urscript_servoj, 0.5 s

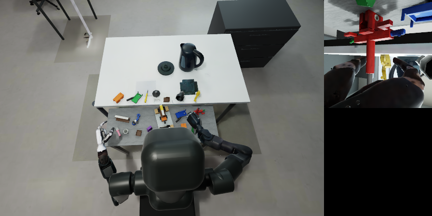R joints -25 -48 63 -13 -111 17 19, 451 -217 16, 83 -38 -41, 40 91 -3, 45, tips 0 94 169, -4 159 182, -10 98 117, -31 99 119, -48 100 120. L joints 11 18 29 -18 -10 -6 -10, 331 376 161, 71 -70 1, 64 65 42, 51, tips -8 103 160, -6 176 167, 8 110 110, 33 113 109, 41 114 111. Camera 40 24 1092, 40 1 -92, -2 -100 -2
servoj([-0.4387, -0.8380, 1.0968, -0.2290, -1.9293, 0.2946, 0.3362]) # right
rq_move(126) # right
set_thumb([0.000, 0.094, 0.169]) # right
set_index([-0.004, 0.159, 0.182]) # right
set_middle([-0.010, 0.098, 0.117]) # right
set_ring([-0.031, 0.099, 0.119]) # right
set_little([-0.048, 0.100, 0.120]) # right
servoj([0.1954, 0.3091, 0.5003, -0.3061, -0.1811, -0.1111, -0.1665]) # left
rq_move(110) # left
set_thumb([-0.008, 0.103, 0.160]) # left
set_index([-0.006, 0.176, 0.167]) # left
set_middle([0.008, 0.110, 0.110]) # left
set_ring([0.033, 0.113, 0.109]) # left
set_little([0.041, 0.114, 0.111]) # left

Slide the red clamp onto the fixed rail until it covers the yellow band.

servoj([-0.3309, -0.7779, 0.9358, -0.1595, -1.9922, 0.2541, 0.2631]) # right
rq_move(134) # right
set_index([-0.004, 0.160, 0.182]) # right
rq_move(114) # left
